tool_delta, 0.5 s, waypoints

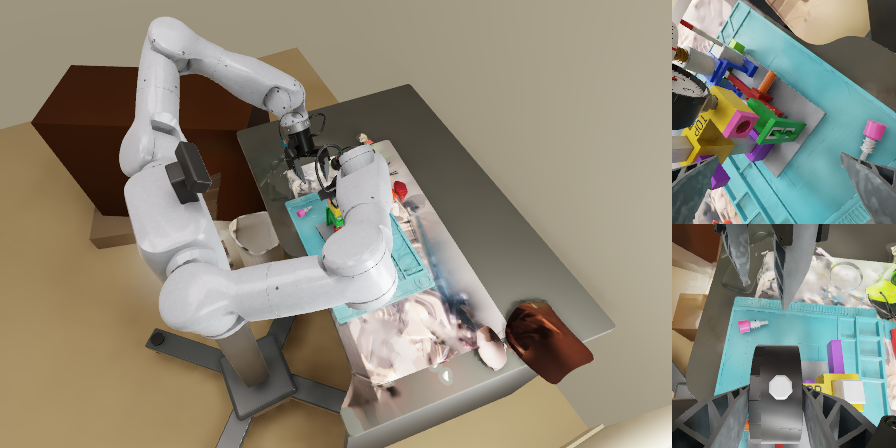R 3 896 735, -21 86 46, 89 -3 46, 28. L -61 944 829, 32 82 -48, -80 50 32, 82. Camera 1118, 0 82 57, 100 0 0

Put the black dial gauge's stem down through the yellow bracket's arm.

R494499510500500500484 L500500500500500500501
